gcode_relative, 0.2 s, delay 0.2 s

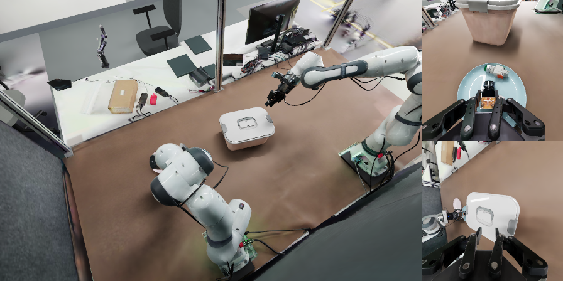R 488 -64 283, 5 55 -84, -7 -83 -55, 36. L 490 461 28, 7 -65 -76, -99 -11 -1, 36. Camera -68 648 1243, 45 -25 -86, -49 -87 0

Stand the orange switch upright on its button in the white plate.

T1 G91 G1 X0.0 Y0.0 Z0.0 A0.0 B0.0 C0.0 S36.5
T2 G91 G1 X8.1 Y14.5 Z16.0 A8.2 B1.5 C2.3 S0.0
